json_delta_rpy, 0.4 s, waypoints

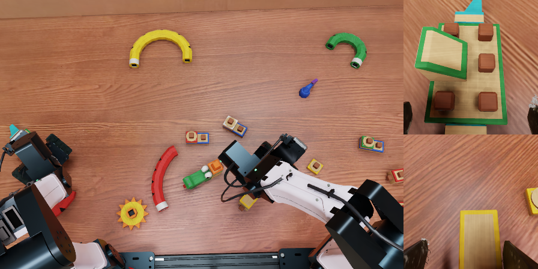R 259 -171 56, 52 -47 -71, -71 -70 -6, 58. L 284 462 43, 48 55 -69, 76 -65 1, 89. Camera 19 24 908, 34 1 -94, -2 -100 -1

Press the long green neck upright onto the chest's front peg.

{"right": {"position": {"x": 0.5, "y": -19.0, "z": -22.1}, "rotation": {"roll": -3.3, "pitch": 3.1, "yaw": 1.2}, "grip": 0.62}, "left": {"position": {"x": 12.4, "y": 13.4, "z": -10.5}, "rotation": {"roll": 0.6, "pitch": -0.8, "yaw": -0.2}}}
